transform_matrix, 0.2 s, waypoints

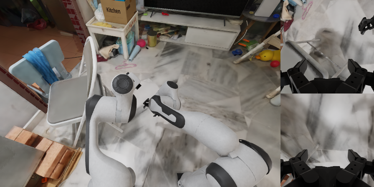R 436 25 304, -2 39 -92, -59 -75 -31, 85. L 415 180 576, 50 16 -85, -58 -67 -46, 85. Camera -33 60 1193, 58 3 -81, -2 -100 -5
right matrix: 0.809 -0.587 -0.016 0.436 -0.536 -0.749 0.388 0.025 -0.240 -0.306 -0.921 0.304; gripper: 0.085
left matrix: 0.647 -0.576 0.500 0.415 -0.722 -0.674 0.157 0.180 0.246 -0.463 -0.852 0.576; gripper: 0.085

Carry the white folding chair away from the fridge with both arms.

right matrix: 0.928 -0.362 -0.089 0.479 -0.281 -0.836 0.470 0.104 -0.245 -0.412 -0.878 0.294
left matrix: 0.761 -0.362 0.539 0.441 -0.560 -0.785 0.265 0.174 0.327 -0.503 -0.800 0.645
